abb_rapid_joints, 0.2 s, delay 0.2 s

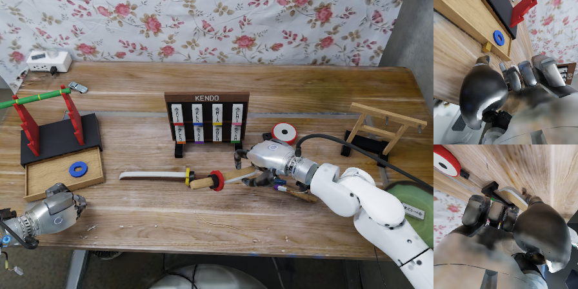R joints -63 -52 -11 -117 -35 14 20, 466 -97 121, 1 62 -79, -92 -31 -25, 24, tips 32 -142 244, 31 -176 244, 29 -143 144, 51 -138 138, 63 -148 117. L joints 104 68 -15 -106 121 -2 30, 429 373 52, 80 25 -54, 33 -94 6, 27, tips -44 150 229, -41 187 228, -14 157 133, 6 160 130, 24 168 117. Camera 32 -28 877, 57 0 -82, -1 -100 0
T_ROB_R: MoveAbsJ [-63.4,-52.5,-11.5,-117.3,-34.7,13.8,20.5], vmax, fine, tool0;
T_ROB_R: g_MoveTo 24.2;
T_ROB_R: Set_thumb [31.5,-141.7,244.2];
T_ROB_R: Set_index [30.8,-175.8,243.6];
T_ROB_R: Set_middle [28.6,-142.8,144.4];
T_ROB_R: Set_ring [50.8,-138.5,137.7];
T_ROB_R: Set_little [63.4,-148.2,117.0];
T_ROB_L: MoveAbsJ [104.0,68.2,-15.4,-105.8,120.7,-1.9,30.4], vmax, fine, tool0;
T_ROB_L: g_MoveTo 27.4;
T_ROB_L: Set_thumb [-44.1,150.1,229.0];
T_ROB_L: Set_index [-41.4,187.0,228.4];
T_ROB_L: Set_middle [-14.1,157.5,133.1];
T_ROB_L: Set_ring [5.5,159.9,130.3];
T_ROB_L: Set_little [23.5,168.2,116.8];

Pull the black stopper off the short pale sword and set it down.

T_ROB_R: MoveAbsJ [-58.9,-51.1,-10.4,-100.5,-27.1,31.9,8.0], vmax, fine, tool0;
T_ROB_R: g_MoveTo 5.2;
T_ROB_R: Set_little [63.3,-148.3,117.0];
T_ROB_L: MoveAbsJ [104.2,66.7,-19.3,-112.0,105.9,-10.1,29.9], vmax, fine, tool0;
T_ROB_L: g_MoveTo 38.3;
T_ROB_L: Set_thumb [-45.9,147.0,230.0];
T_ROB_L: Set_index [-42.9,191.2,229.5];
